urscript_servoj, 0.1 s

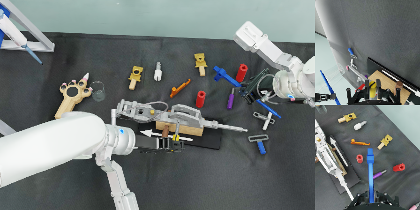R joints 86 36 -97 -70 65 43 27, 595 -118 164, 37 42 -83, 80 -60 5, 9. L joints -87 45 116 -92 31 -24 -6, 455 35 109, 20 -71 -68, 8 70 -71, 14. Camera 141 45 955, 45 4 -89, 8 -100 0
servoj([1.5018, 0.6202, -1.6846, -1.2264, 1.1414, 0.7434, 0.4643]) # right
rq_move(223) # right
servoj([-1.5163, 0.7873, 2.0272, -1.6111, 0.5329, -0.4236, -0.0994]) # left
rq_move(203) # left

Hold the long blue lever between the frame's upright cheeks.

servoj([1.5480, 0.5716, -1.7219, -1.1888, 1.0543, 0.7004, 0.6362]) # right
rq_move(255) # right
rq_move(255) # left
